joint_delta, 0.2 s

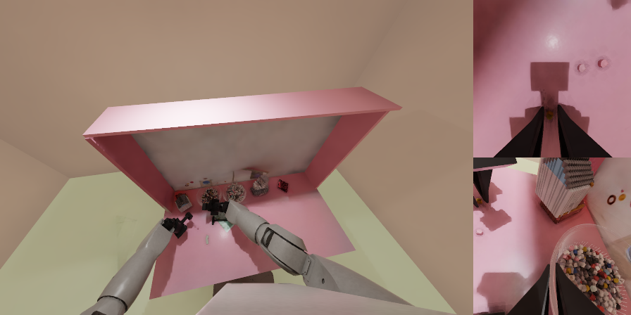R joints -28 9 60 25 15 18 20, 512 273 65, 22 79 -57, 94 -2 33, 7. L joints -9 35 -15 -72 -11 32 40, 383 411 18, 15 -13 -98, -67 -74 0, 17. Torso joints -30. Base. Camera 159 59 1003, 66 0 -75, 0 -100 0

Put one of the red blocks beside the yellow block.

R500498502503502490503495 L486517506444504533523501 B500500500
